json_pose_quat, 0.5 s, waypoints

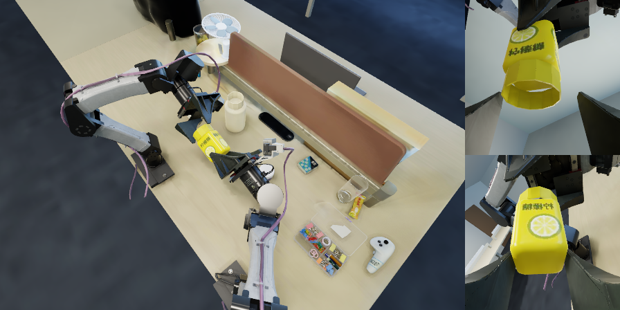R 147 12 323, 0 97 24, 69 17 -71, 54. L 141 91 357, -1 -97 -25, 53 -22 82, 87. Camera -23 -273 877, 30 41 -86, 79 -61 -1
{"right": {"position": [0.147, 0.012, 0.323], "rotation": [0.732, -0.573, -0.227, -0.292], "gripper": 0.054}, "left": {"position": [0.141, 0.091, 0.357], "rotation": [0.585, 0.762, 0.215, -0.175], "gripper": 0.087}}

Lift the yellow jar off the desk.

{"right": {"position": [0.147, 0.012, 0.325], "rotation": [0.733, -0.570, -0.228, -0.294], "gripper": 0.012}, "left": {"position": [0.143, 0.095, 0.350], "rotation": [0.581, 0.765, 0.221, -0.168]}}
